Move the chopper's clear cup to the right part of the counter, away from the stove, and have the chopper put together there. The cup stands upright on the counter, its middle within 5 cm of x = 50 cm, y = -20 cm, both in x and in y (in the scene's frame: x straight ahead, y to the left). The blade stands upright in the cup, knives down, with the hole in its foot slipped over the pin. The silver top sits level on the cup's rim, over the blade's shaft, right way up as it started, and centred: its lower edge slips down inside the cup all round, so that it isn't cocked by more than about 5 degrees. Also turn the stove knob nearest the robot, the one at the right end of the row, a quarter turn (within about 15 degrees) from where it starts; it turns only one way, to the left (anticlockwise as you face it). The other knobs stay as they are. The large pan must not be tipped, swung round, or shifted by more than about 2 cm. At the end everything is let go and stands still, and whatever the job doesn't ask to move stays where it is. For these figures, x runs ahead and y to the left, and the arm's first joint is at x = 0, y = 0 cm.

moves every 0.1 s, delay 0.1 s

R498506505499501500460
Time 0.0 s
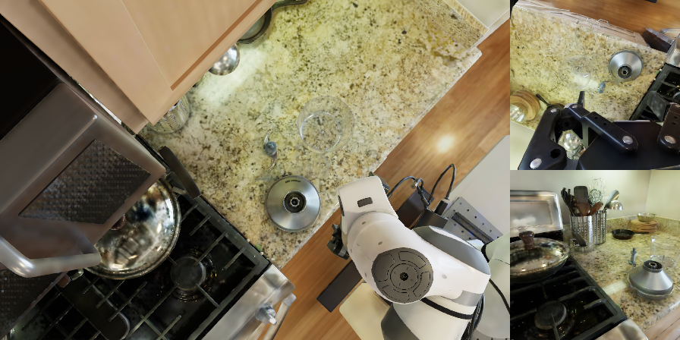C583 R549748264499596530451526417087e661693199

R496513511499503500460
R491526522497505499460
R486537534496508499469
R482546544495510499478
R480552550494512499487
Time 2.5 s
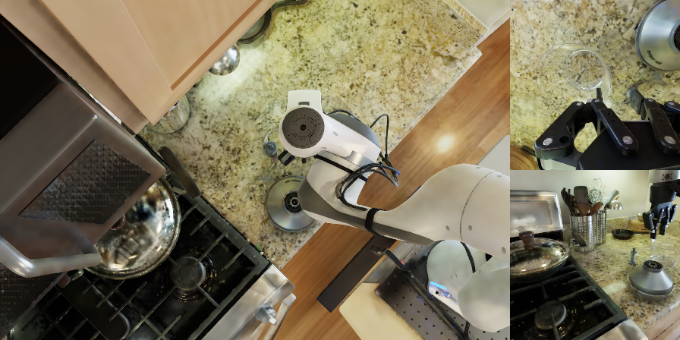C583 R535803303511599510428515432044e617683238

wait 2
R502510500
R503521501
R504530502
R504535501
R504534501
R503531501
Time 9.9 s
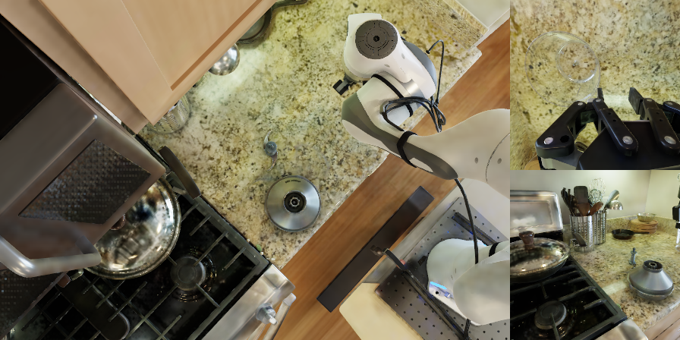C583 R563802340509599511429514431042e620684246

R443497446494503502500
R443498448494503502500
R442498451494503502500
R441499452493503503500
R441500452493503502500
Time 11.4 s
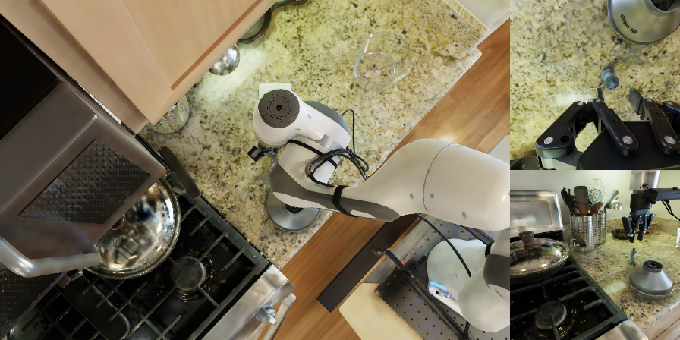C583 R517810304501600500429501430042e607688250

R498499498
R499500497
R500501498
hold
hold
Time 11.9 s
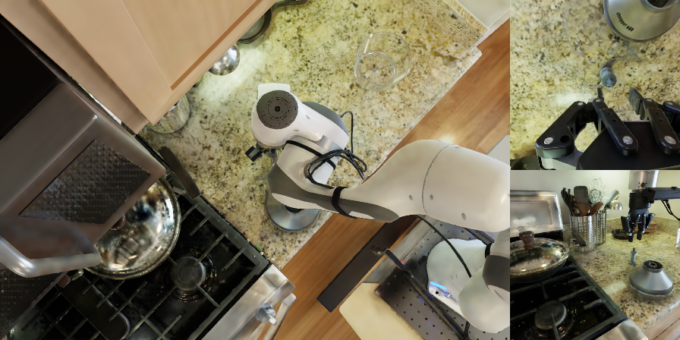C583 R516809304500600500427501431042e607688250

hold
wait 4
R501507500
R501515500
R501521500
R500524501
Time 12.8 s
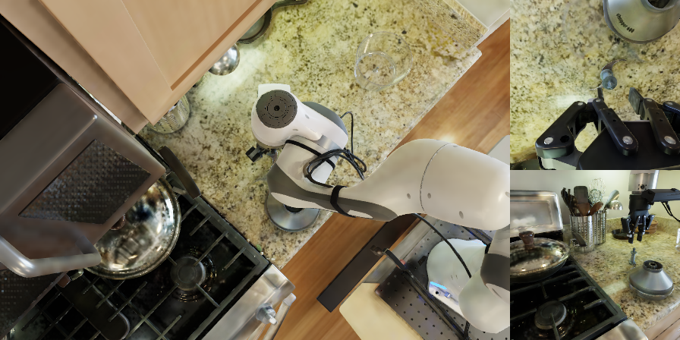C583 R516811303501600499427500432042e606688250

R498523503
R498521503
R499518504503499502500
R499516504503499502500
R500512504503499502500
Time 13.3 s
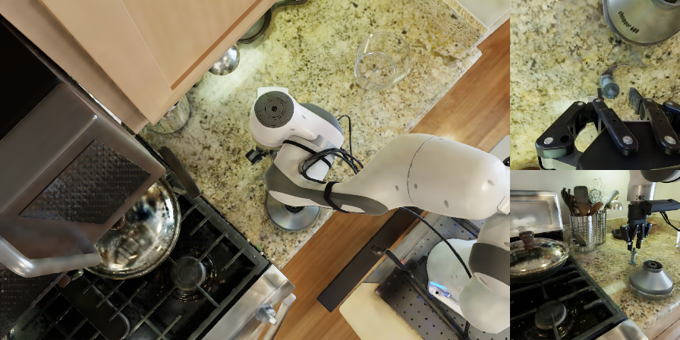C583 R516819303502600497427499432042e603690254

R501508504504499501500
R501504504504499501500
R501502504504499501500
R501501504504499501500
R501501504504499501500
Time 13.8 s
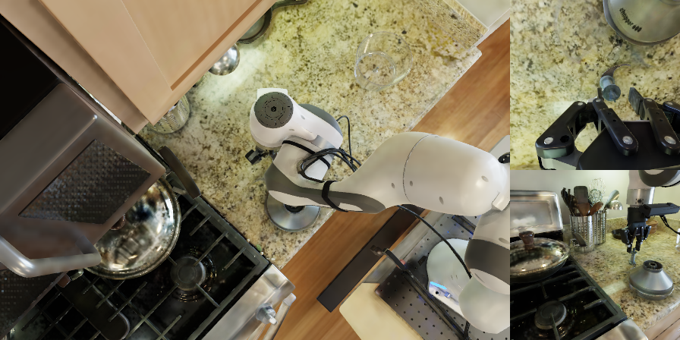C583 R515821303501600497427499432042e602691255

R502502502503499501500
R503501501
R503500500
R502499500
R501497500
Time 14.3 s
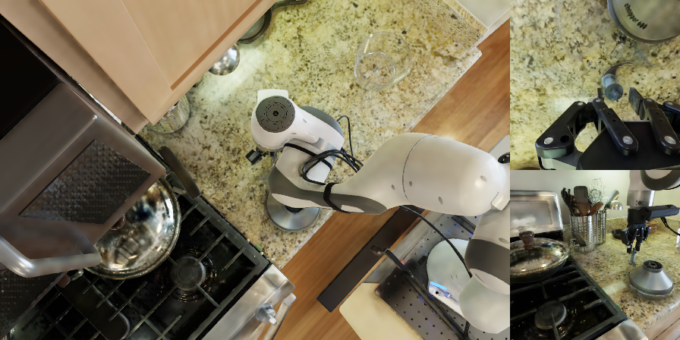C583 R516822304501600499427500431042e602691255

R501497500
R501497500
R501498500
R502499499
R502499499
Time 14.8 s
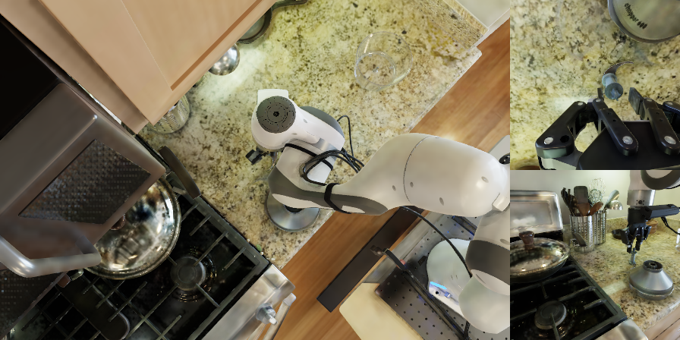C583 R516821304500600500427500431042e602691254

R501500499
hold
hold
R500500500500501500460
R500500500500501500460
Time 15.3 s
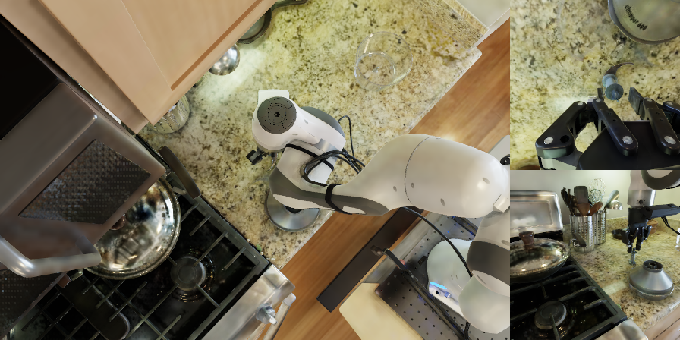C583 R516821304500600500427500431040e602691254

R500500500500500500462
R500500500500500500471
R500500500500500500480
R500500500500500500487
R500500500500500500487
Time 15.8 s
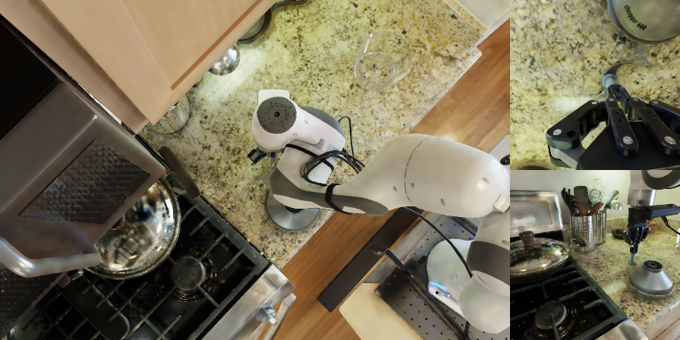C583 R516821304500600500427500432014e603690254

R500500500500500500487
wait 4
R503489502
R505479504
R512458509
R519441512
R528431518
R534428523
R543438529497498500490
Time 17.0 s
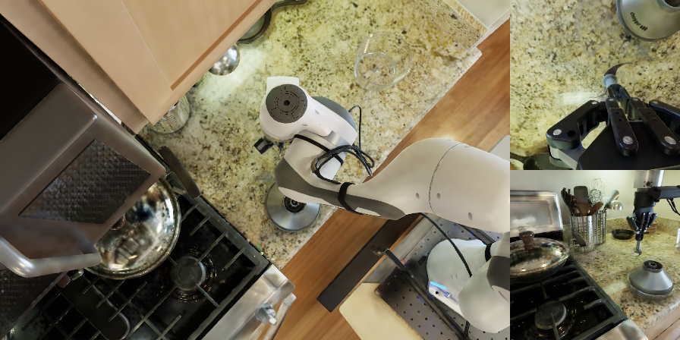C583 R521805309501600503426502433013e609687248

R549450534497498500490
R555468538496498501490
R558481540496498501490
R560492541496498501490
R560497540496498501490
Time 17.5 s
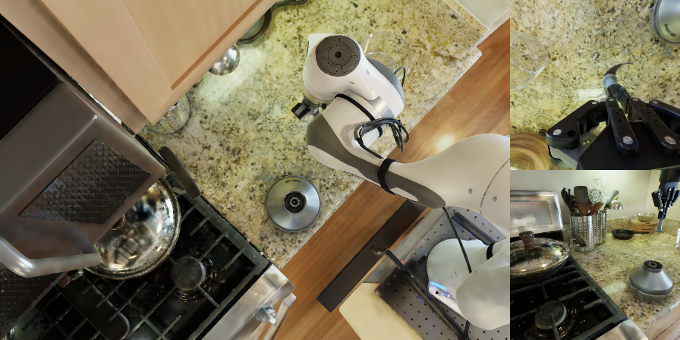C583 R542789324501600503426503433013e620683241

R559498540496498501490
R558498540496497501490
R558497540497497501490
R557496541497497502490
R555497542497498502490
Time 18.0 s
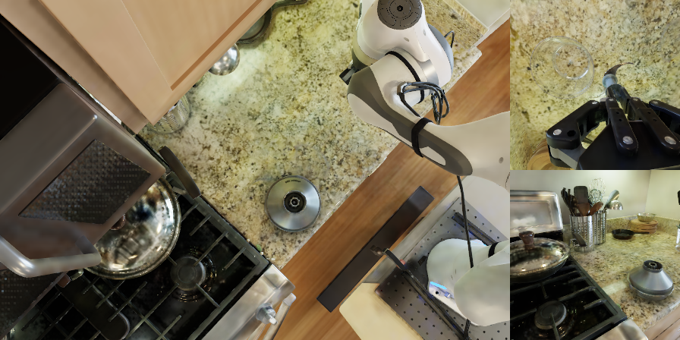C583 R567789341502600502426503433013e624683243

R553497543497498502490
R536506534497498501490
R520516524497497501490
R503516514497497501490
R494512510498497502490
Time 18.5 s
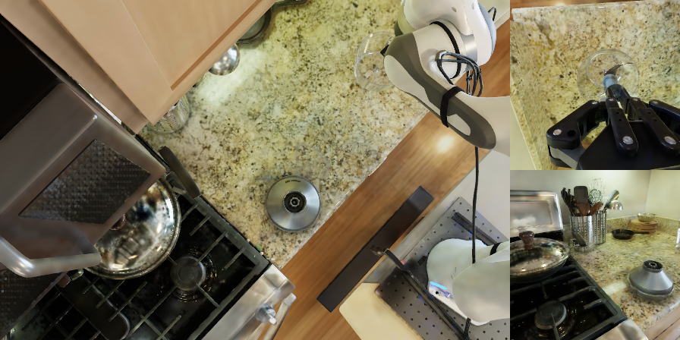C583 R586790352502600501425502433013e626683245

R491506510499497502490
R491503510499497502490
R491501510499498502490
R492502510499498502490
R493502508
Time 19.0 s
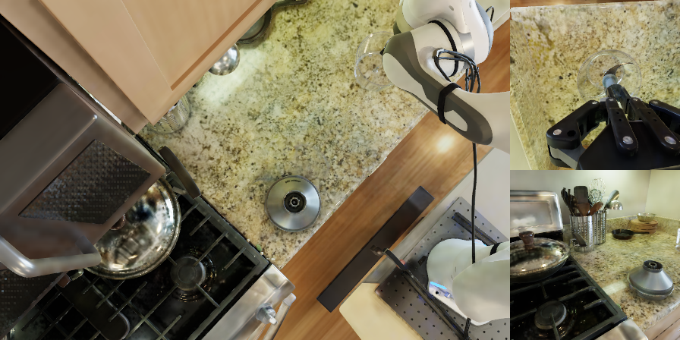C583 R586791353502600501426502432013e625683247

R495503505
R497502503
hold
hold
R502498498
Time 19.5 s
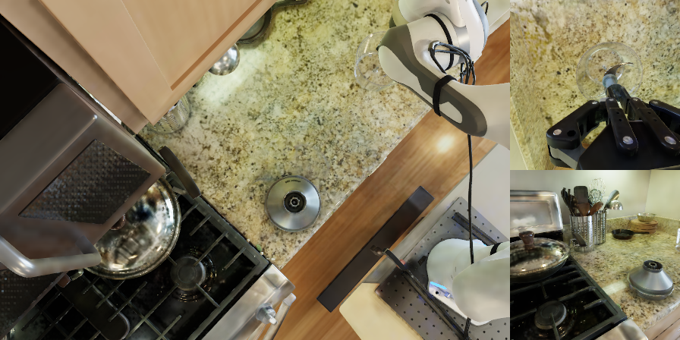C583 R584792355501600500427500431013e624684250

R502498497
R501498497
R501498497
R501498497
R501498497
R501498497
R501498497
R501499497
R501500497
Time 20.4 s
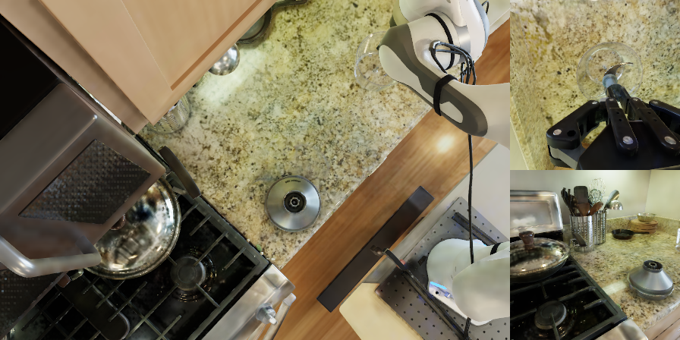C583 R584792355501600500427500432013e624684250

R501500498
R501501498
R501501498
hold
hold
hold
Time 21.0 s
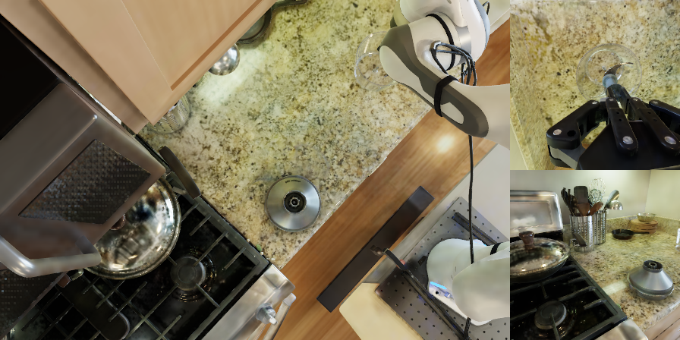C583 R584792354501600499427500432013e624684249

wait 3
R499509501
R499518501
R498527502
R497534504
R496529506
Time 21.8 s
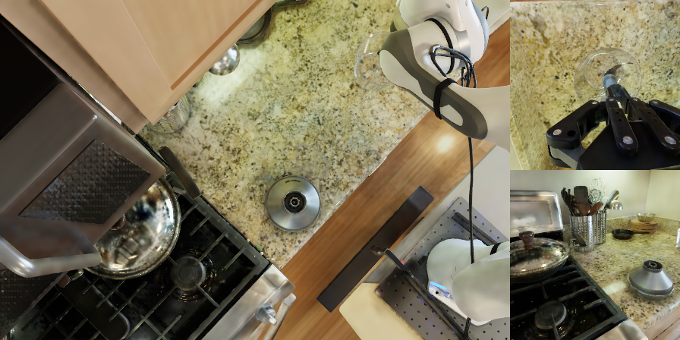C583 R585795353501600499427500432013e624684250

R496528507
R495526508
R495524508
R495519508
R495517507
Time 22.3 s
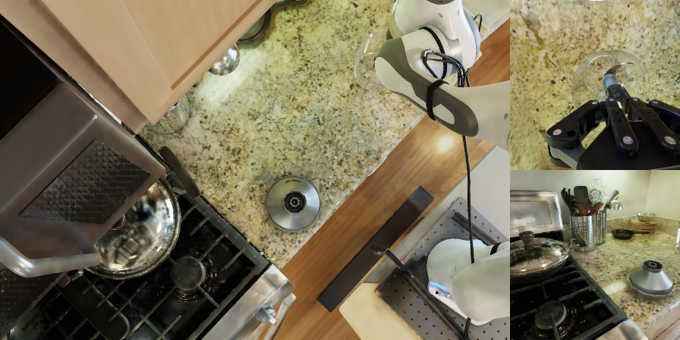C583 R585804353501600498427500432013e623685253

R495516507
R495519507
R496521506
R496523505
R496525505
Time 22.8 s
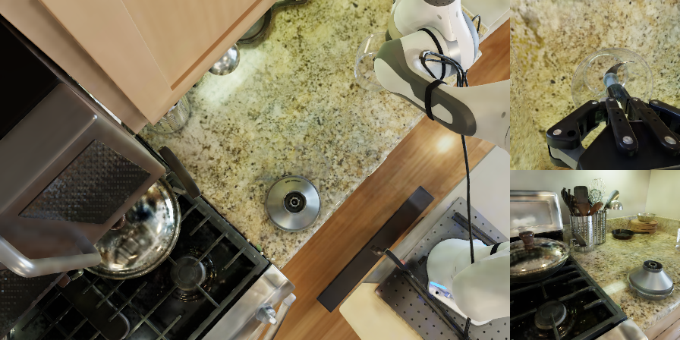C583 R585805353501600499427500432013e622685254

R497525504
R497523504
R496516505
R496509506
R495506507
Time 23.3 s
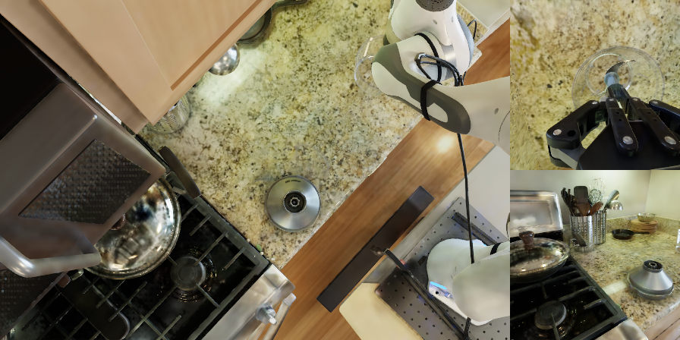C583 R585810353501600498427500432013e621686256

R495505507
R496505506
R497504504
R498502503
R498500503
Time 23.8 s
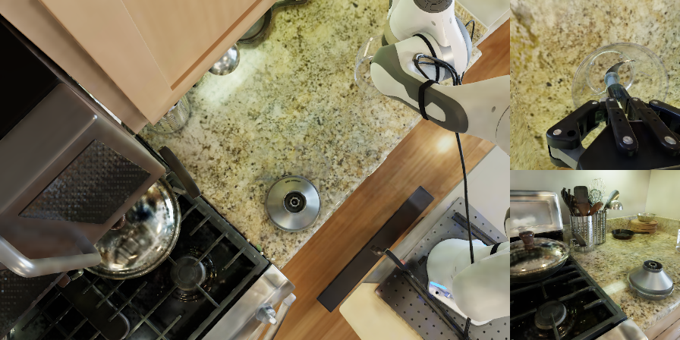C583 R584812354501600499427500432013e621687257

R498499502
R499498502
hold
hold
hold
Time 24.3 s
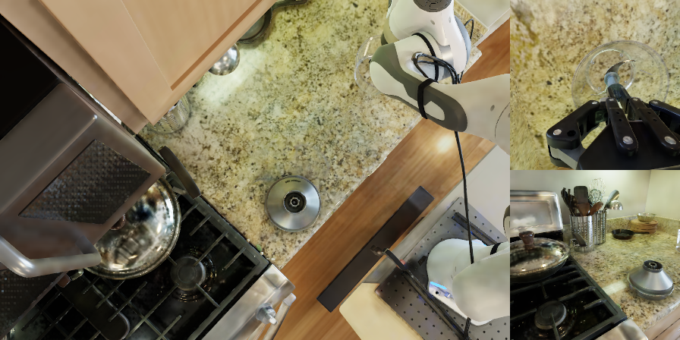C583 R584812354501600500427500432013e621687258

hold
R500502499
R500503500
R500504500
R500505500
R500506499
R500507499
R500508499
R501510499
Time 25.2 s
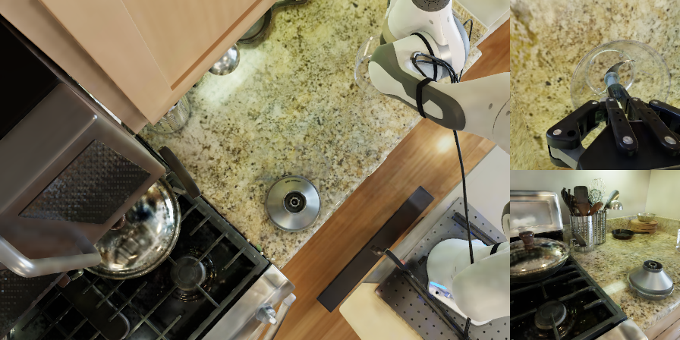C583 R584813354501600499427500432013e620687258

R501510500
R501508500
R501505500
R501503500
hold
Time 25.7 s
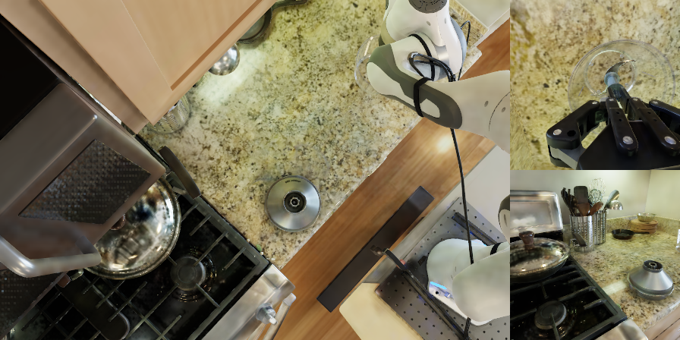C583 R584815354501600499427500432013e619688260

hold
hold
hold
R501501498501500500526
R501500498500500500526
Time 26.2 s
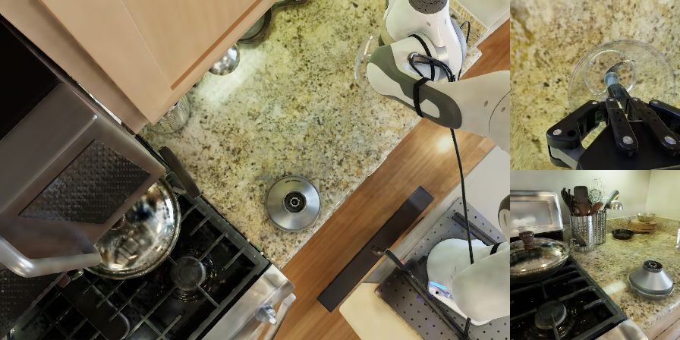C583 R583816355501600499427500432014e619688260

R501499498500500500526
R501498498500500500517
R501486498500500500508
R501474498
R497455491500500500538
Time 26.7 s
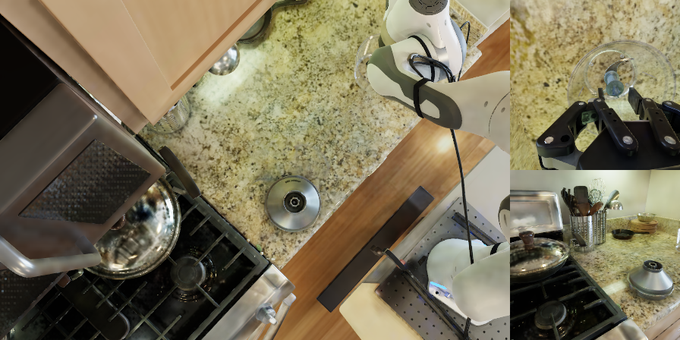C583 R583815355500600500427500432040e620688259

R493439482499500500538
R481447462499500499537
R471460444498500499529
R463479429498501499520
R462492422498501499512
